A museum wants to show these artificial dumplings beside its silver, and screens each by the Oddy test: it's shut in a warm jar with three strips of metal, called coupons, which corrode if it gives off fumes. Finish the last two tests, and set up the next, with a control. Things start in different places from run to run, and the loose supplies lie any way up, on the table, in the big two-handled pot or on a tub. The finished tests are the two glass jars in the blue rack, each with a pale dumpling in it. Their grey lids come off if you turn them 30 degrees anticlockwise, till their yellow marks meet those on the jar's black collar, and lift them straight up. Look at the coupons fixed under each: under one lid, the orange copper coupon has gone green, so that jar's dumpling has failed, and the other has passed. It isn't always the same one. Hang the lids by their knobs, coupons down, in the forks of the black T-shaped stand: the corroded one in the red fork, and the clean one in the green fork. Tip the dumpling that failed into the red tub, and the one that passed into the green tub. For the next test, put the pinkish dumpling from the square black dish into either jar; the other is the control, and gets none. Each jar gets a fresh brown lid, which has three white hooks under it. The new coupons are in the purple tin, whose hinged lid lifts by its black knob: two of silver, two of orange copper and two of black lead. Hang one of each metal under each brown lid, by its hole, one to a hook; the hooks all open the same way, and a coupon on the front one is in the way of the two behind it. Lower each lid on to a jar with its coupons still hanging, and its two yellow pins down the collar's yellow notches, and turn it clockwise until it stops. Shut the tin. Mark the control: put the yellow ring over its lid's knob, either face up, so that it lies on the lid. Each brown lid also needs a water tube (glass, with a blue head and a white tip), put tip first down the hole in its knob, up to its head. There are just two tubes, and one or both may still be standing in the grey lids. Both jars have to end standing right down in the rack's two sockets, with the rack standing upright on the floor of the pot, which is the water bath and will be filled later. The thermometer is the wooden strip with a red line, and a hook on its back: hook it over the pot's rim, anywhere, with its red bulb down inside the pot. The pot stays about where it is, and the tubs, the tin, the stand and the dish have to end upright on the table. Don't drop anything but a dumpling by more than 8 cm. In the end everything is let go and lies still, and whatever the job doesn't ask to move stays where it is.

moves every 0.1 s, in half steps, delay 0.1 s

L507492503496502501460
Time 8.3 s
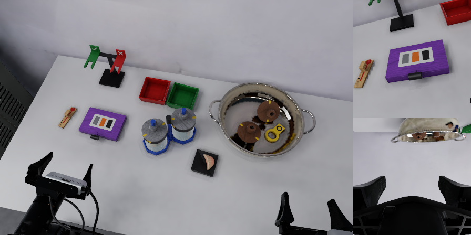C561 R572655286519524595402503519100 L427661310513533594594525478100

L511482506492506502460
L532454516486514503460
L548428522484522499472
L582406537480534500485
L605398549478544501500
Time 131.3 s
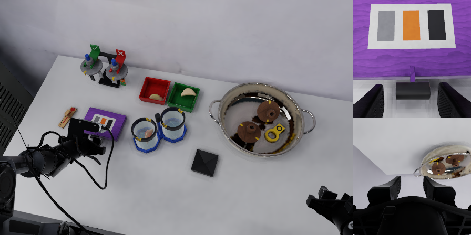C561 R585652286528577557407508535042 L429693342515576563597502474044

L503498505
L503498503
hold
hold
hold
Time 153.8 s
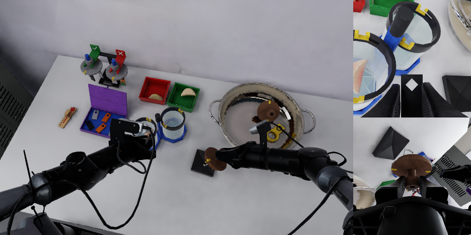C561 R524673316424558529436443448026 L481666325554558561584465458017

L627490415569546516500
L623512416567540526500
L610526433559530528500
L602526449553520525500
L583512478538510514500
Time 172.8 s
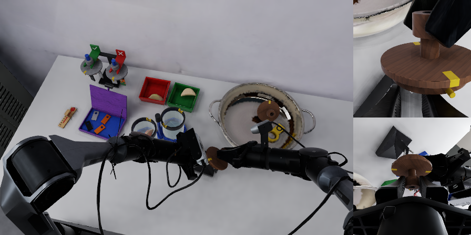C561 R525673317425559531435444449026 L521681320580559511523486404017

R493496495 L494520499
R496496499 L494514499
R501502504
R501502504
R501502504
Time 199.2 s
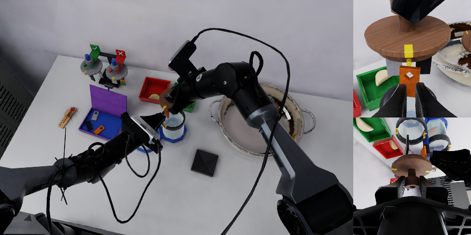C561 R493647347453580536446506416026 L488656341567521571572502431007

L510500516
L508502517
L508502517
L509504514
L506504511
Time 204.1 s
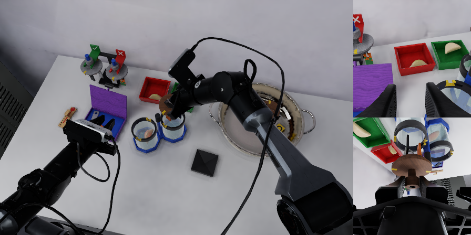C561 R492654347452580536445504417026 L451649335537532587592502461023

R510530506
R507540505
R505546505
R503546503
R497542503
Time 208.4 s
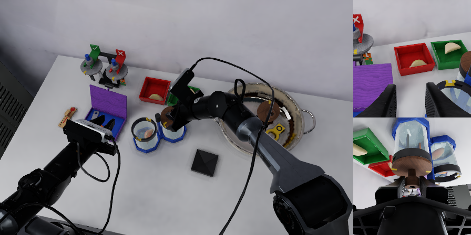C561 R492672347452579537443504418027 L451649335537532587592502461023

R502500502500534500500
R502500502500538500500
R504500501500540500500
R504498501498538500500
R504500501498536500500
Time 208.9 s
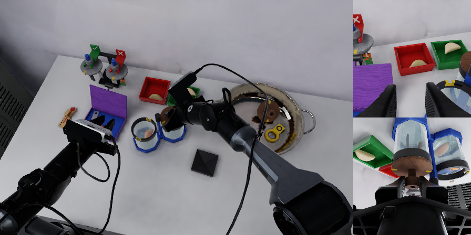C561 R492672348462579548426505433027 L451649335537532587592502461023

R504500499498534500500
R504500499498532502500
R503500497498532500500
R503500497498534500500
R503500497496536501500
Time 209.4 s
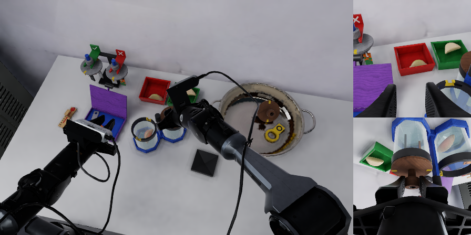C561 R491672349473579555413504451026 L451649335537532587592502461023

R505500497496538501500
R504500499498538498500
R504500499498536498500
R502500500498532498500
R502498500498522498500
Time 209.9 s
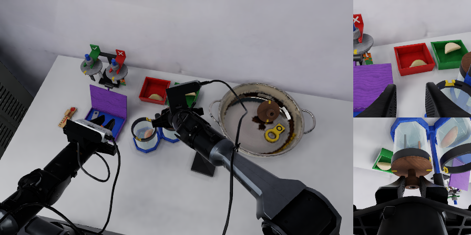C561 R492672350486579559404504473026 L451649335537532587592502461023

R502500500498512498500
R502498500500506498500
hold
hold
R500500498500502498514
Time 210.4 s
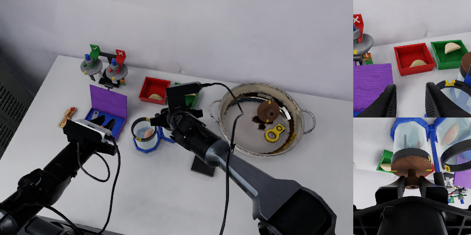C561 R492672350490580560402503479026 L451649335537532587592502461023

R500500500500502498514
R500496502500502498508
R501490504
R499486506
R499490504
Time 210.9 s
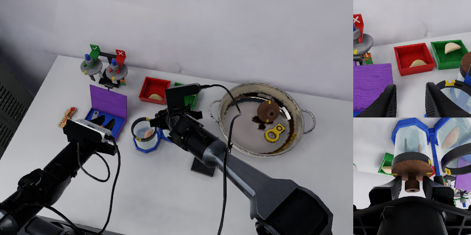C561 R492673349492581558402505480039 L451649335537532587592502461023

R502488498
R502486491
R505470476
R510454461
R517448455
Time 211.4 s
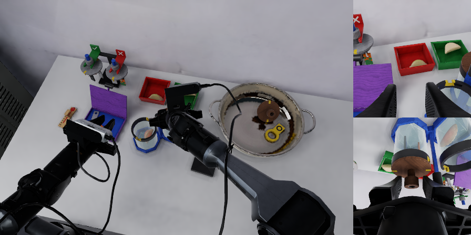C561 R492670348492580559402505480039 L451649335537532587592502461023

R521452455498500502500
R552468464497504503500
R578480471495506503500
R619498484493512504500
R649506498492516508500
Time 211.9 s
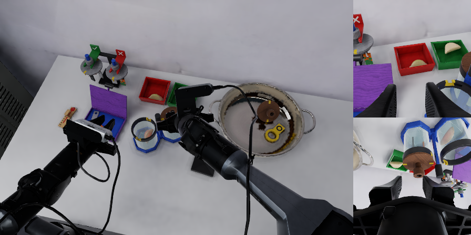C561 R501662341492581559402504482039 L451649335537532587592502461023

R668516511490522510500
R675524515488524513500
R676530519488526513500
R676534519486526513500
R673538524488526513500
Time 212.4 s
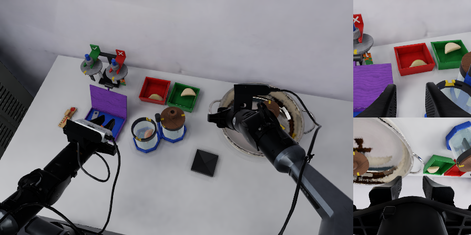C561 R536666344497585552400497500039 L451649335537532587592502461023

R671540526490524512500
R656552530490520510500
R641556535492516510500
R600552538497510507500
R567550537499508504500
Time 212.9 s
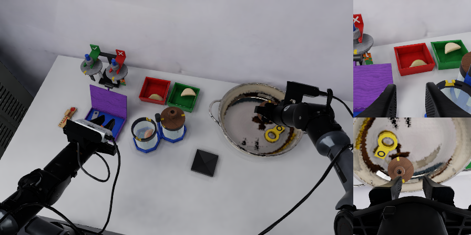C561 R569676350499589545402491517039 L451649335537532587592502461023

R534532525
R516514517
R508500510
R506496509
R506496509
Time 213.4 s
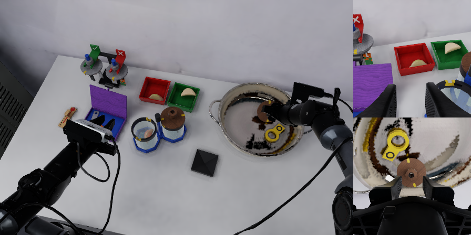C561 R574681353499590543402490518039 L451649335537532587592502461023

R506498507
R505498505
R503500503
hold
hold
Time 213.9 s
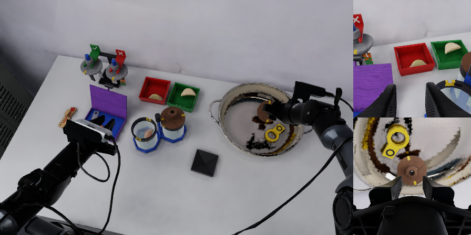C561 R575681354499589545402489519039 L451649335537532587592502461023

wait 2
R499512506500498500506
R497526515500498500506
R496536521
R495540526
R493536526
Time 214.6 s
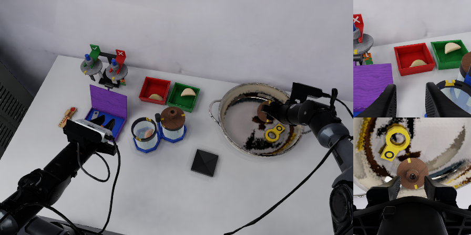C561 R575685356499590544402489519045 L451649335537532587592502461023

R493532526
R494520518
R492508510
R491500504
R490496502
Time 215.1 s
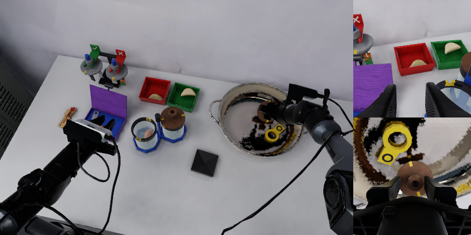C561 R576691359499590544403489520045 L451649335537532587592502461023

R490498502
R492498502
R496498501
hold
hold
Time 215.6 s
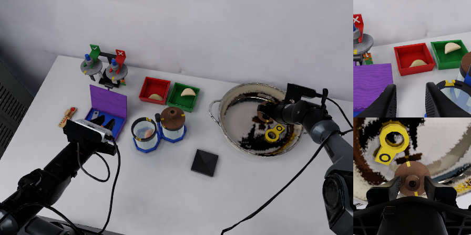C561 R574691360499589545402489519045 L451649335537532587592502461023

hold
R500498500500500500494
R500500500500500500494
R500498500500500500488
R500500500500500500488
R500500500500500500488
R500500500500500500488
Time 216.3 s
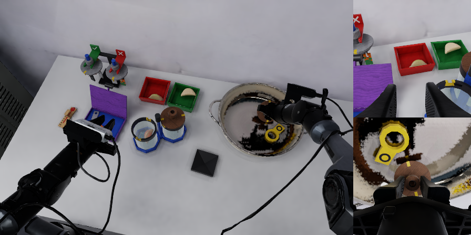C561 R574691360499589545402489519028 L451649335537532587592502461023

R500500500500500500488
R500500500500500500494
R500500500500500500494
R500498500500500500494
R500500500500500500504
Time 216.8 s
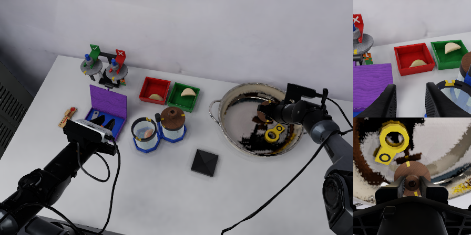C561 R574691360499589545402489519027 L451649335537532587592502461023

R500496500
R500494500
R502474498
R502456498502498500500
R501424496508488490500
R502400498514480481500
R503386495516466468500
R504382491516458460500
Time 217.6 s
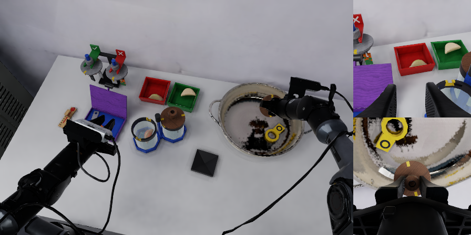C561 R574680360500587549401493512027 L451649335537532587592502461023

R510404459506452454500
R517426429499450449500
R524458394485442442500
R527482371475434434500
R531500358466428430500
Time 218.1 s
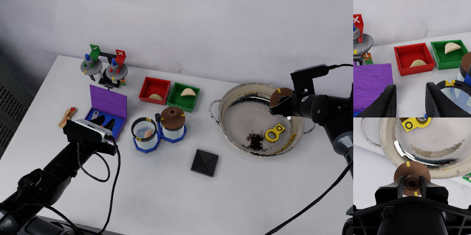C561 R577663349508584554406524476027 L451649335537532587592502461023

R534506355464428430500
R536514355461426433500
R536518355459426433500
R534530364455430442500
R532540372452434449500
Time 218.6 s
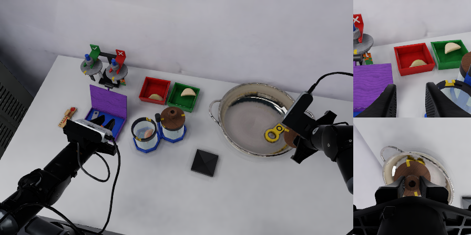C561 R585664317524588541456547424027 L451649335537532587592502461023

R523560407449442462500
R517574437447450471500
R510588463444454477500
R507604476438456481500
R506598480446464487500
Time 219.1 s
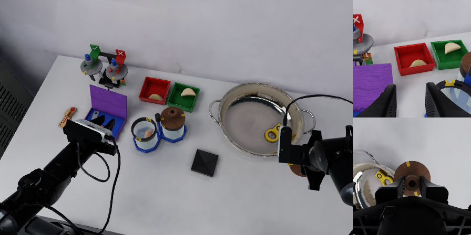C561 R589677305530593520495522403027 L451649335537532587592502461023

R507582486457474489500
R506560490474486493500
R506548490485492495500
R506530490491496498500
R506518490495498497500
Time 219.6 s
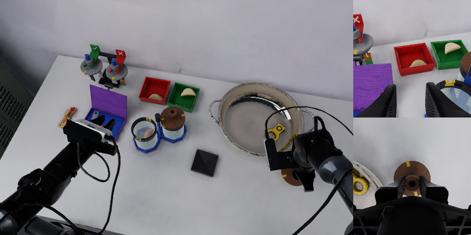C561 R590688305531595508507506400027 L451649335537532587592502461023

R505514487493500497500
R505512485493500497500
R505512485493500497500
R505512485493500497500
R503508487
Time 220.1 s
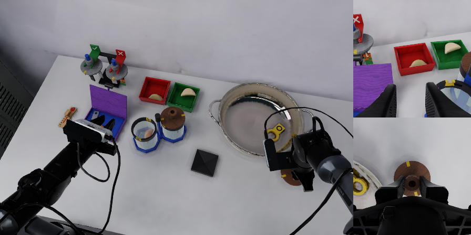C561 R590689304532595507508505400027 L451649335537532587592502461023

R502506491
R501502496
hold
hold
hold
R500500500500500500514
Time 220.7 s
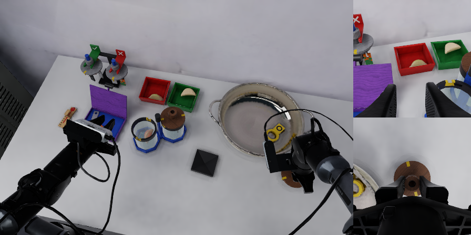C561 R590689303532595506508504400027 L451649335537532587592502461023

R500500500500500500512
R500500500500500500507
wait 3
R500496500
R498494500
R492472500
R487452499
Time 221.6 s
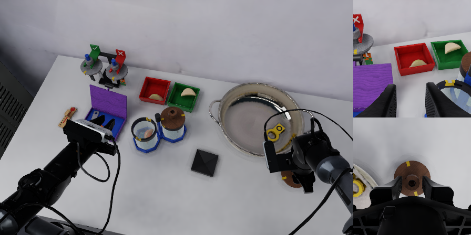C561 R590689303532595506508503400038 L451649335537532587592502461023

R484438501507504503500
R482432504511508504500
R486448501527524511500
R489462498542538513500
R492478493556556521500
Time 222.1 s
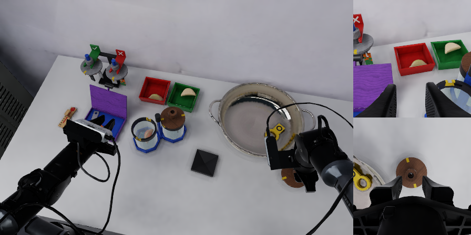C561 R588680302532594509502509400038 L451649335537532587592502461023

R494488493565568527500
R497492495568576532500
R498490498569578536500
R498490500568580540500
R500488502567578545500
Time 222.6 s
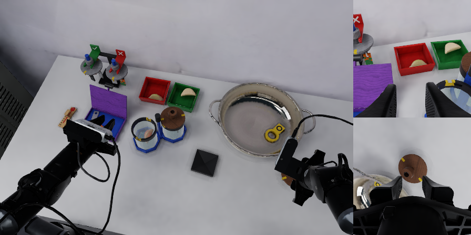C561 R585682299526590536449544426038 L451649335537532587592502461023

R500488502568578549500
R502488502566576551500
R502488500565576553500
R506486499563574556500
R506488501559570555500
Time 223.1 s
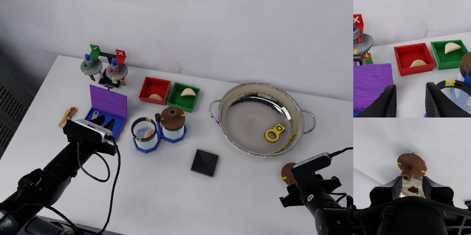C561 R582683299523580555412541477038 L451649335537532587592502461023

R509488502555564554500
R512490508543552546500
R513492512533542538500
R511490512522526524500
R508490510512512510500
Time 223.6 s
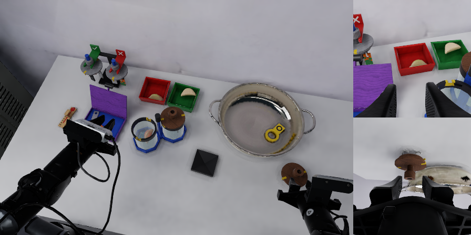C561 R582682301522570568403510521038 L451649335537532587592502461023

R506492507507504503500
R505494505
R505494505
R507494505
R505496503
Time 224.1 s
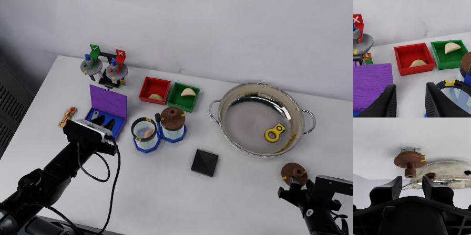C561 R582682301522569569403507525038 L451649335537532587592502461023

R502498502
hold
hold
hold
R504506509500500500506
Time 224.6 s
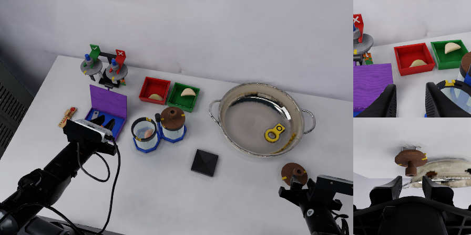C561 R583681302523568570403506525038 L451649335537532587592502461023

R508510519500500500506
R512514526
R513512532
R514510538
R515508542
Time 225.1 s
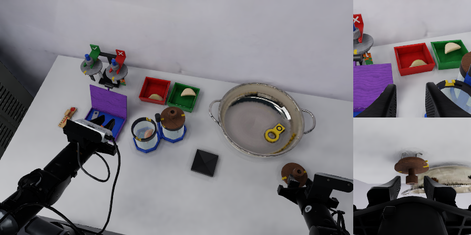C561 R584687304522570568403506525043 L451649335537532587592502461023

R515508540
R512508538
R510500528
R507494521
R505490513
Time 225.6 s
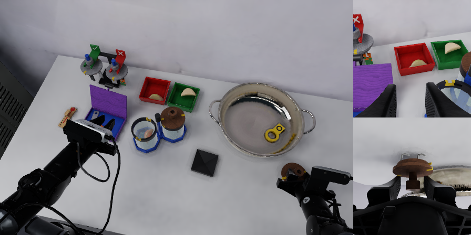C561 R586690309522570568403506525043 L451649335537532587592502461023

R503490512
R503490512
R502490510
R502492508
R499496504
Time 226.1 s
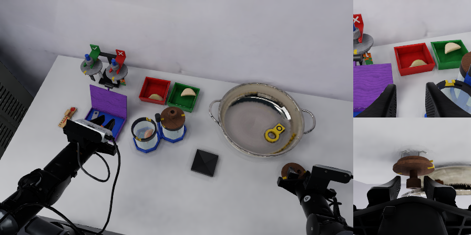C561 R586689310523569569404506526043 L451649335537532587592502461023

R499496504
hold
hold
hold
hold
R500500498500500500460
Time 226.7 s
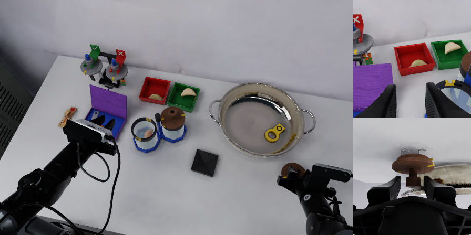C561 R586689311523569569403506525043 L451649335537532587592502461023

R500500498500500500460
R500500500500500500471
R500502498500500500475
R500500500500500500475
R500500500500500500475
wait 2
R500498500
R500494500
R500480498
R500464498
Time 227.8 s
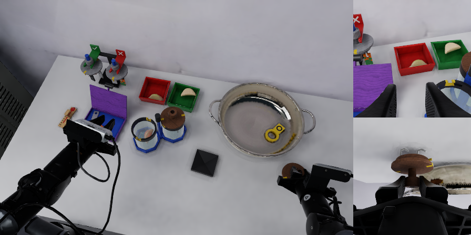C561 R586689311523569569403507525026 L451649335537532587592502461023

R498448500504500501490
R497438503508500500490
R477420505517498504490
R459404507524498507490
R413414515518492525490
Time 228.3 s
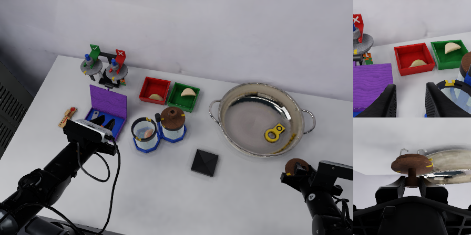C561 R584677311522565573403504525026 L451649335537532587592502461023

R378430520508486539490
R359462520490486555490
R357482519479486562490
R365506517468488562490
R406516512473490545490
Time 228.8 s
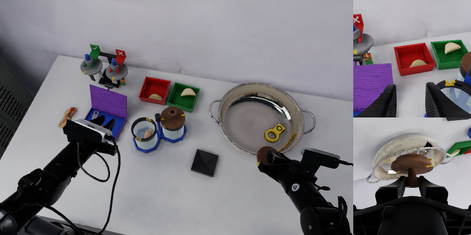C561 R555666316493569572405472517026 L451649335537532587592502461023

R402528511469486546490
R404534513470486539490
R400540511469482535490
R422534509475486526490
R440530505479488517490
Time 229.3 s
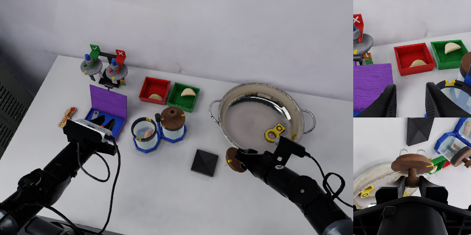C561 R539671318470576557414453518026 L451649335537532587592502461023

R464516502488492509490
R480508500493496506490
R489502498
R492500500
R492498500
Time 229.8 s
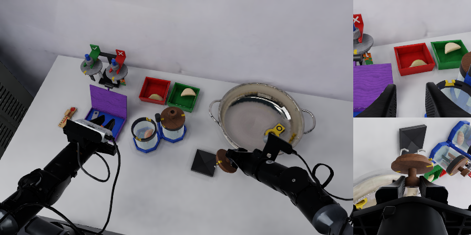C561 R533674318465578552415450518026 L451649335537532587592502461023

R494500499
R493500497
R496500499
R498500498
hold
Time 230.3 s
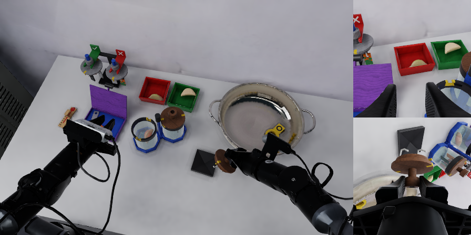C561 R532674318464578551416449518026 L451649335537532587592502461023

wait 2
L486516511491492498510
L474530520481484498510
L454548534463470492506
L442564543450460488500
L429578550437444483500
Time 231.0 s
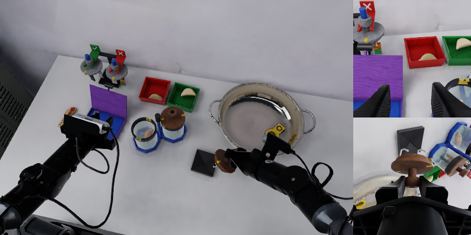C561 R532674318464578551416449518026 L447653339528541587596496471033

L423586551431434482500
L437582540437438485500
L445566530453442492500
L438568536455434500500
L429580542459428507500
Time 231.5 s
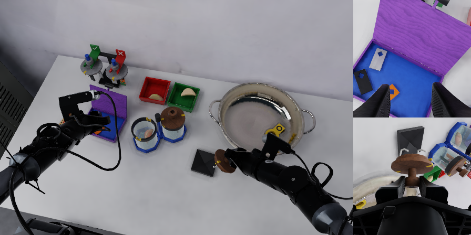C561 R532674318464578551416449518026 L434669348501573569597484516034

L427592542458424513500
L441588529467438517500
L455578520475454518500
L475548507486474511500
L486522501493488508500
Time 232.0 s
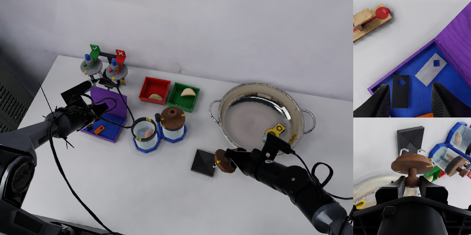C561 R532674318464578551416449518026 L423686355471585544583500556034

L493504495497496505500
L497500495
L497502495
L497502495
L497500497
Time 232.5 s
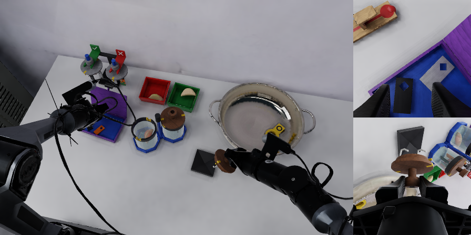C561 R532674318464578551416449518026 L422687355468585541581502559034

hold
hold
hold
hold
L503518503
L505536505
